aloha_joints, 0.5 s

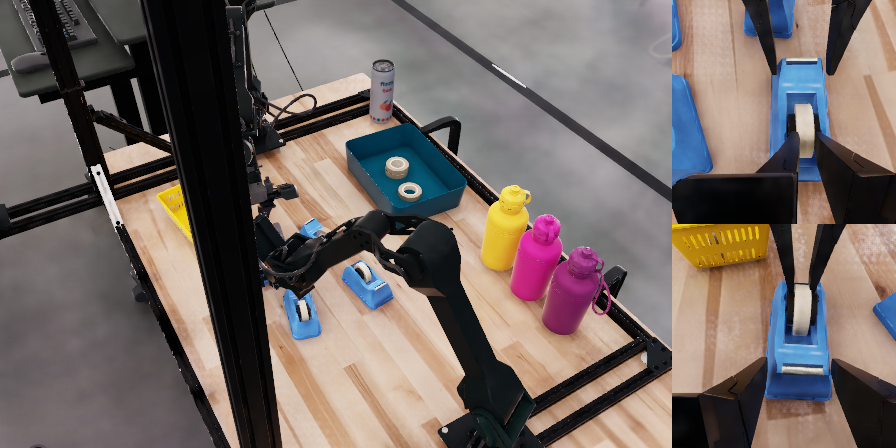R joints 25 123 71 5 23 23, -147 40 42, 11 73 -67, 99 -14 1, 40. L joints -25 94 43 -4 -10 -13, -136 110 54, -9 -57 -82, -99 16 0, 11. Camera -449 -754 981, 35 62 -70, 87 -49 0
[-0.444, 1.643, 0.751, -0.070, -0.175, -0.219, 0.14, 0.435, 2.143, 1.236, 0.087, 0.403, 0.398, 0.50]

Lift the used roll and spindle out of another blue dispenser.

[-0.435, 1.578, 0.797, -0.179, -0.172, -0.212, 0.02, 0.435, 2.143, 1.235, 0.088, 0.404, 0.398, 0.37]
